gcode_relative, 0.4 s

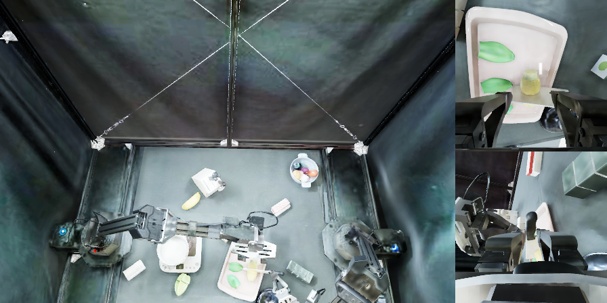R -123 -167 76, 91 29 -31, -22 -30 -93, 14. L -74 -93 75, -17 -9 -98, -13 -98 12, 50. Camera -228 13 1254, 45 -1 -89, 2 -100 1

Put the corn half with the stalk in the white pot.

T1 G91 G1 X0.8 Y0.0 Z-2.7 A-0.4 B0.2 C0.0 S0.0
T2 G91 G1 X-7.7 Y-0.7 Z-25.5 A0.0 B0.0 C0.0 S51.7
